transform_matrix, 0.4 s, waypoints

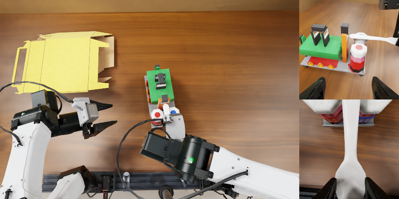R 122 -46 142, 29 2 -96, 10 -99 1, 33. L 207 145 196, 27 -91 -31, -96 -29 1, 52. Camera 61 29 791, 31 -1 -95, -2 -100 0
right matrix: 0.953 0.102 0.286 0.122 0.102 -0.995 0.015 -0.046 0.286 0.014 -0.958 0.142; gripper: 0.033
left matrix: 0.098 -0.958 0.269 0.207 -0.292 -0.286 -0.913 0.145 0.951 0.011 -0.308 0.196; gripper: 0.052

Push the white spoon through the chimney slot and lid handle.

right matrix: 0.952 0.112 0.286 0.138 0.110 -0.994 0.022 -0.044 0.286 0.010 -0.958 0.141; gripper: 0.020
left matrix: 0.096 -0.958 0.269 0.207 -0.292 -0.285 -0.913 0.145 0.951 0.009 -0.308 0.197; gripper: 0.051
